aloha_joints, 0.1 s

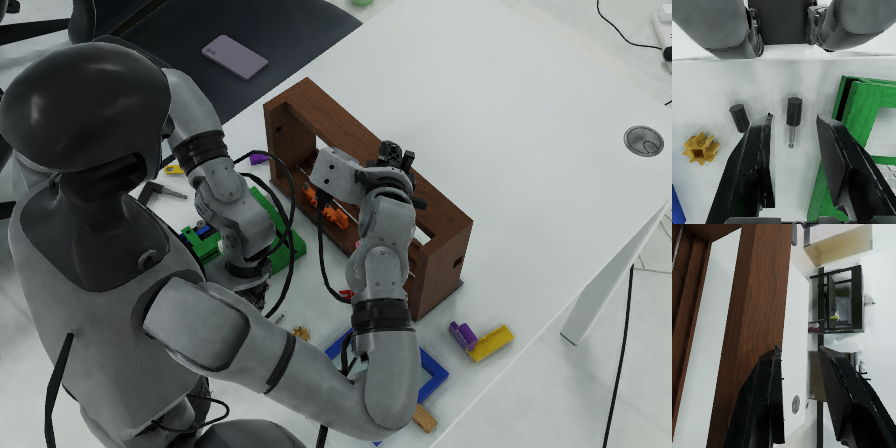R joints -37 -55 23 -27 -13 18 38, 348 -69 214, 68 59 -43, 50 5 87, 24. L joints -86 24 -102 -20 10 13 -66, 129 -17 31, -15 1 -99, 4 100 0, 27. Camera -168 -475 1054, 40 38 -84, 69 -72 0
[-1.496, 0.411, -1.775, -0.346, 0.175, 0.222, -1.155, 0.34, -0.654, -0.951, 0.400, -0.471, -0.227, 0.315, 0.670, 0.30]

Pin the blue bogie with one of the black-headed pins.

[-1.476, 0.399, -1.798, -0.326, 0.197, 0.226, -1.138, 0.36, -0.654, -0.951, 0.400, -0.471, -0.227, 0.315, 0.670, 0.30]
